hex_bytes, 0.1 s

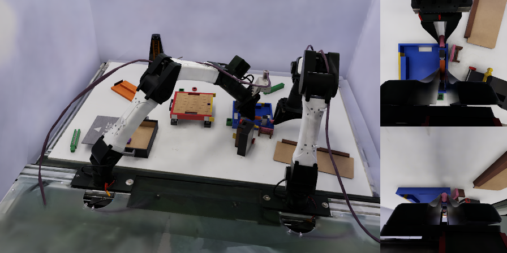R 338 825 1042, -14 99 1, -10 -1 -99, 13. L 245 804 1051, 76 65 -9, -11 0 -99, 14. Camera 863, 0 63 77, 100 0 0

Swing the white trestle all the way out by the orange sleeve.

7FA7FF801800800800FFF800800800800800800FFF
